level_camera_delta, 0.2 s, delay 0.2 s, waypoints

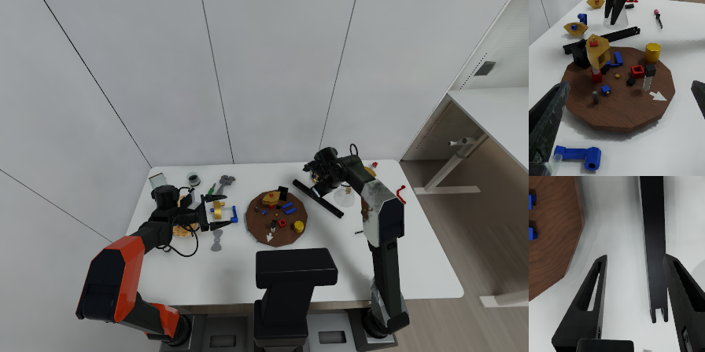R 190 743 496, -17 95 27, 80 -3 59, 41. L -140 645 369, 95 19 27, 27 -1 -96, 91. Camera 831, -2 79 62, 100 2 0

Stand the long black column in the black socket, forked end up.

R512524518494489498499 L501501499500500500501
